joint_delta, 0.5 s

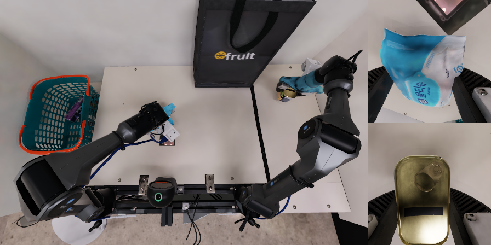R joints -31 127 -111 4 65 -11, 450 -524 202, 24 -7 -97, -33 -94 -2, 53. L joints -46 108 -76 19 60 84, 319 67 198, 26 12 -96, -65 75 -9, 75. Camera 112 -43 812, 30 0 -95, -1 -100 0

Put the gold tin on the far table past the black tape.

R493516521493442510459 L496511529520448481460
